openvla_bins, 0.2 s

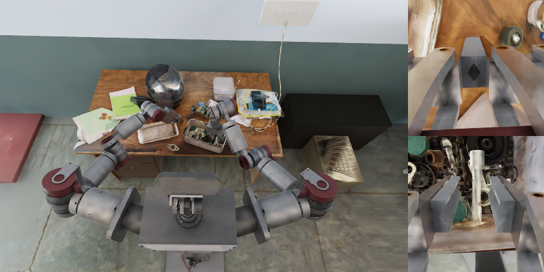R 69 15 1321, 6 33 94, 92 35 -18, 27. L -150 -95 1443, 39 14 91, 69 -70 -19, 0. Camera 1234, 2 -50 -87

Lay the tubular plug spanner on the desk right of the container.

128 131 132 126 128 126 83 127 128 128 130 127 136 0
